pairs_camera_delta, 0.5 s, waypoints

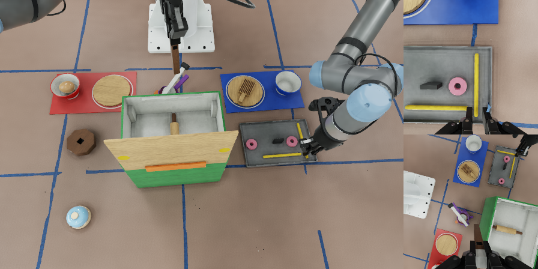R -61 -214 563, -5 41 91, 31 88 -37, 17. L 351 54 848, -5 41 91, 99 -7 8, 21. Camera 810, 4 -41 -91

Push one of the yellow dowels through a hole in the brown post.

R: position x=+0 y=+0 z=+0 grip=-17 | L: position x=-3 y=+5 z=+15 grip=-21
